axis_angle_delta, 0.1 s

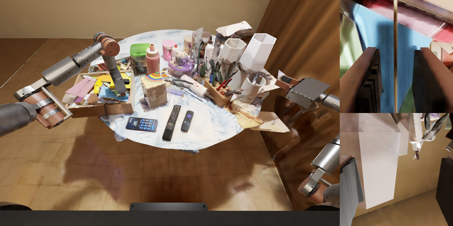R 676 -513 222, 81 57 -14, -57 82 0, 43. L 721 252 97, 1 -3 -100, -89 -45 1, 17. Base. Head 0 54. Camera 153 1 662, 61 -1 -80, 0 -100 1

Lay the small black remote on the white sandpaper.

right position: 0.0 0.0 0.0; gripper: 4.1
left position: 0.0 0.0 -0.4; gripper: 1.5
base: 0.0 0.0 0.0
head: -0.1 -0.1
